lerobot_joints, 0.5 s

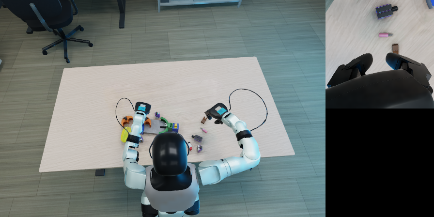R joints -41 -86 37 10 -15 -26 4, 301 -248 175, 0 0 -100, 70 72 0, 23, tips -11 67 126, -10 97 123, -47 42 56. L joints -48 23 -11 13 73 2 -36, 379 125 115, 1 1 -100, 89 -45 1, 27, tips 11 63 126, 11 97 130, 46 40 54. Camera -112 27 1105, 47 -1 -88, -5 -100 -2
{"right_j1.pos": -40.9, "right_j2.pos": -86.4, "right_j3.pos": 37.4, "right_j4.pos": 10.0, "right_j5.pos": -14.8, "right_j6.pos": -26.2, "right_j7.pos": 3.6, "right_grip.pos": 23, "right_thumb_x.pos": -10.8, "right_thumb_y.pos": 66.7, "right_thumb_z.pos": 125.6, "right_index_x.pos": -10.0, "right_index_y.pos": 96.6, "right_index_z.pos": 123.5, "right_middle_x.pos": -46.9, "right_middle_y.pos": 42.4, "right_middle_z.pos": 55.6, "left_j1.pos": -48.1, "left_j2.pos": 22.8, "left_j3.pos": -11.4, "left_j4.pos": 13.2, "left_j5.pos": 72.9, "left_j6.pos": 2.3, "left_j7.pos": -36.2, "left_grip.pos": 28, "left_thumb_x.pos": 10.9, "left_thumb_y.pos": 62.5, "left_thumb_z.pos": 126.2, "left_index_x.pos": 11.4, "left_index_y.pos": 97.0, "left_index_z.pos": 129.5, "left_middle_x.pos": 45.8, "left_middle_y.pos": 39.6, "left_middle_z.pos": 54.2}

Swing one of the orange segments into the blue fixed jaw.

{"right_j1.pos": -40.9, "right_j2.pos": -86.4, "right_j3.pos": 37.4, "right_j4.pos": 10.0, "right_j5.pos": -14.8, "right_j6.pos": -26.2, "right_j7.pos": 3.6, "right_grip.pos": 28, "right_thumb_x.pos": -10.8, "right_thumb_y.pos": 66.8, "right_thumb_z.pos": 125.6, "right_index_x.pos": -9.8, "right_index_y.pos": 95.9, "right_index_z.pos": 123.3, "right_middle_x.pos": -46.9, "right_middle_y.pos": 42.4, "right_middle_z.pos": 55.5, "left_j1.pos": -47.9, "left_j2.pos": 22.5, "left_j3.pos": -11.6, "left_j4.pos": 14.1, "left_j5.pos": 73.2, "left_j6.pos": 2.9, "left_j7.pos": -35.5, "left_grip.pos": 36, "left_thumb_x.pos": 10.9, "left_thumb_y.pos": 62.8, "left_thumb_z.pos": 126.1, "left_index_x.pos": 11.3, "left_index_y.pos": 96.7, "left_index_z.pos": 129.5, "left_middle_x.pos": 45.8, "left_middle_y.pos": 39.6, "left_middle_z.pos": 54.2}
